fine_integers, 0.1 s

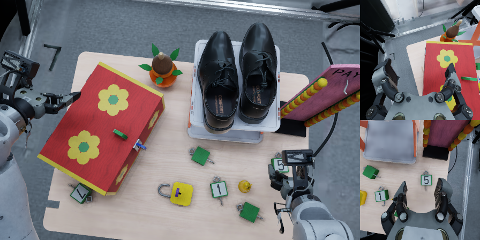R 336 -282 105, 68 11 -73, 15 -99 -1, 75. L 459 336 254, 79 -23 -57, -29 -96 -1, 121. Camera 230 0 943, 24 3 -97, 12 -99 0
33587,-28214,10482,-28560,-2064,-11334,7519,45930,33596,25371,26492,-3938,13910,12060

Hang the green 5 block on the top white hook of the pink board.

33456,-29065,8621,-29114,-2107,-10095,7372,45930,33597,25371,26492,-3938,13910,12060
